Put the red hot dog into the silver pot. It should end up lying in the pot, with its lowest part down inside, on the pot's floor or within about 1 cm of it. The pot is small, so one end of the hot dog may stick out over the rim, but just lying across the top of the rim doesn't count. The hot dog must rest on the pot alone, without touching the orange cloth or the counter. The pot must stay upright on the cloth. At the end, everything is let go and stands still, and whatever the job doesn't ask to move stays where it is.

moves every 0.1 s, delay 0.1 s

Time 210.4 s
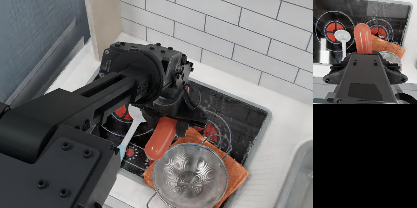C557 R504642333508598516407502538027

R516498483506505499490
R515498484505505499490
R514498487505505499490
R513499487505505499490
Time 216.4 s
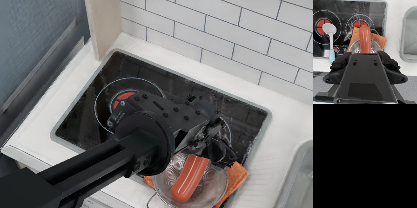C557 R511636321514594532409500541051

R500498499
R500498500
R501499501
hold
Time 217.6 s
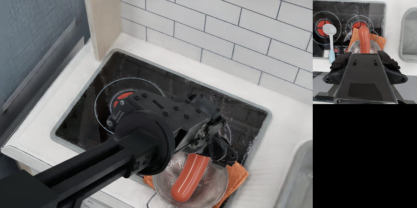C557 R511635321514594532409500541051

hold
hold
hold
hold
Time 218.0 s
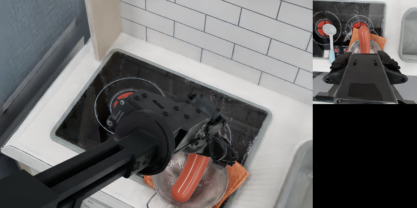C557 R511635321514594532409500541051

done
